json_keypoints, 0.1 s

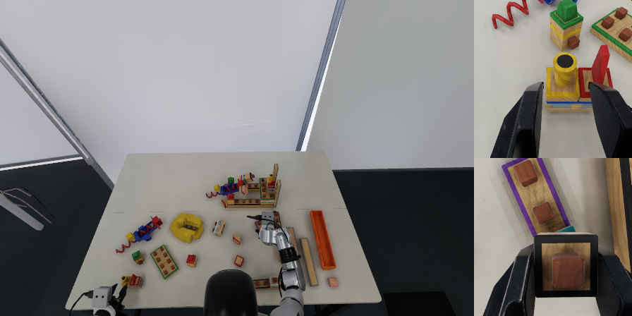R 370 -149 45, 47 -6 -88, -11 -99 1, 31. L 172 406 83, 86 -6 -51, -6 -100 1, 32. Camera -64 -9 1015, 67 -3 -74, -4 -100 0
{"right": {"points": [313.9, -141.2, 150.9, 372.7, -123.2, 44.7, 367.2, -174.2, 45.4]}, "left": {"points": [68.5, 412.5, 144.1, 170.1, 379.8, 83.3, 173.2, 431.7, 83.0]}}

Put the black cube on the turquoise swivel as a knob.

{"right": {"points": [314.5, -141.3, 152.8, 373.8, -129.0, 47.4, 369.4, -167.8, 47.7]}, "left": {"points": [68.4, 412.6, 144.1, 169.8, 379.3, 83.1, 173.1, 432.7, 82.8]}}
